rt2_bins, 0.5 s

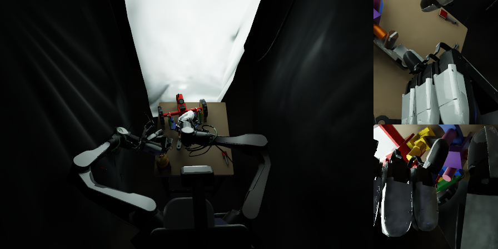R 435 8 124, -8 26 -96, -100 -5 7, 27, tips 49 96 61, 51 44 66, 27 74 -2, 39 71 -18, 48 69 -36. L 402 134 133, 60 -45 -67, -67 -74 -10, 44, tips 32 -114 65, 36 -37 73, 25 -74 9, 40 -72 -4, 57 -69 -15. Camera -100 38 1163, 49 -1 -87, 1 -100 1

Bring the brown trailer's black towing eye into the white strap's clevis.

0 84 118 128 184 159 122 91 128 137 130 127 121 131 128 128 128 128 128 128 128 128 128 116 131 121 140 190 160 110 128 126 128 128 129 128 128 128 128 128 128 128 128 128 128
